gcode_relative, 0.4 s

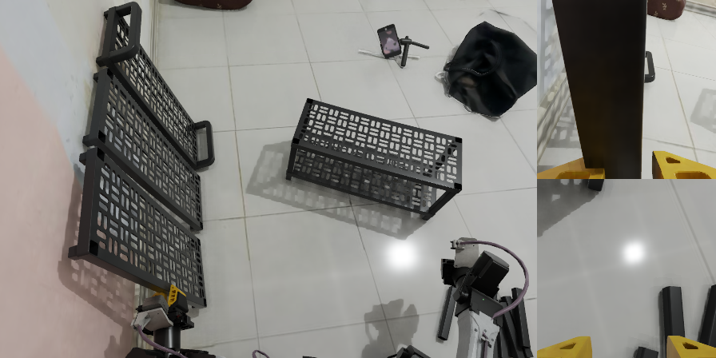R 257 -390 189, 61 -38 -70, -22 -93 31, 34. L 186 395 271, 99 11 -12, 14 -96 24, 18. Camera -13 204 1100, 52 -6 -85, -4 -100 5

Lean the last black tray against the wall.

T1 G91 G1 X0.4 Y0.2 Z0.5 A-0.1 B-0.2 C0.1 S35.0
T2 G91 G1 X-0.7 Y0.6 Z-0.3 A0.0 B0.0 C0.0 S0.0
